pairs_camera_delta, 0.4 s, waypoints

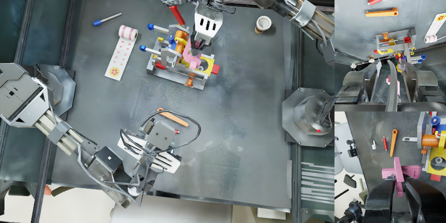R 74 -157 683, -29 58 76, 24 -73 64, 7. L -19 45 690, 27 -57 78, -89 -46 -3, 33. Camera 919, 1 -19 -98

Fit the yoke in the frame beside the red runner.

R: position x=-24 y=+78 z=-13 rotation rx=-5.8 ry=+1.6 rz=-5.1 grip=-7 | L: position x=+39 y=+12 z=+1 rotation rx=+4.0 ry=+4.3 rz=-12.4 grip=-1
